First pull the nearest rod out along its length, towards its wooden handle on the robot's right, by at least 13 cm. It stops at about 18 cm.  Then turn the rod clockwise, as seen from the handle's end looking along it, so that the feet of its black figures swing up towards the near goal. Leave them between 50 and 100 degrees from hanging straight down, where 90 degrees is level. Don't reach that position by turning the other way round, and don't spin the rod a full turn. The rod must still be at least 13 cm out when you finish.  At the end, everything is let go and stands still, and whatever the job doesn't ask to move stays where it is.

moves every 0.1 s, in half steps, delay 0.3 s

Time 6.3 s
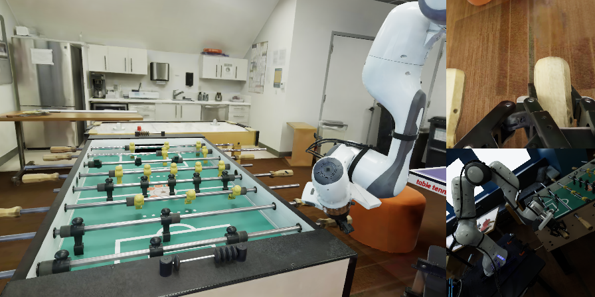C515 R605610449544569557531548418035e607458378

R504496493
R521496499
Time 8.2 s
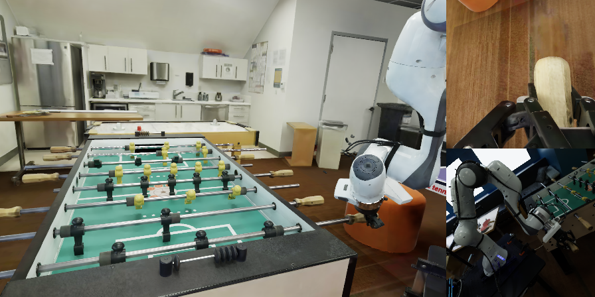C515 R633610459543570557531548418035e618458384

R544496505486502490490
R543496503473502485490
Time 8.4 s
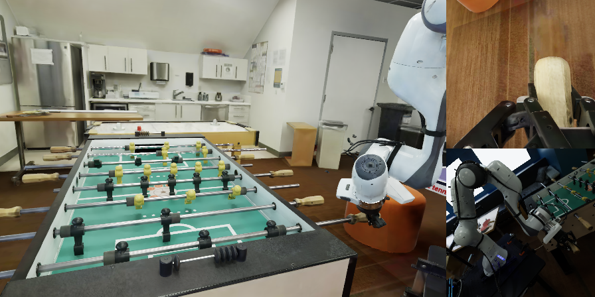C515 R635610460543571557531547418035e618458385

R539498502462502480490
R537498499455502476490
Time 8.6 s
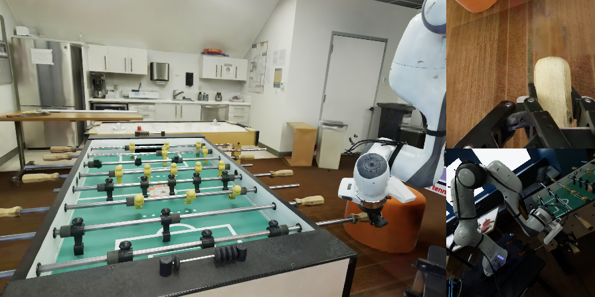C515 R636610461543571555532546417035e619458385

R537496499451502475490
R537496501451502475490
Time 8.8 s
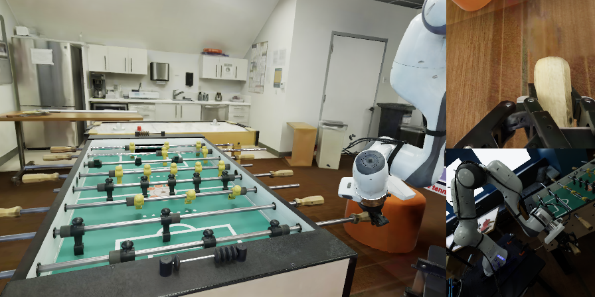C515 R637611461545574551532540414035e619458385

R535496501451502475490
R533494500449500474490
